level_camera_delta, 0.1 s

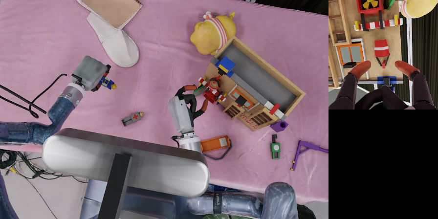R 108 895 214, 74 20 64, -64 -11 76, 42, tips 29 98 121, 23 133 140, 4 69 73, -14 77 67, -32 79 67. L -218 1008 291, 5 100 4, 49 -6 87, 25, tips -18 95 115, -2 118 148, 7 71 81, 25 77 72, 45 80 77. Camera 1111, 0 98 18, 100 0 0

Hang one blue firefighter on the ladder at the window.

R494502485503492495506i500500500l500500500 L522487486499510492475i500500500r500500500
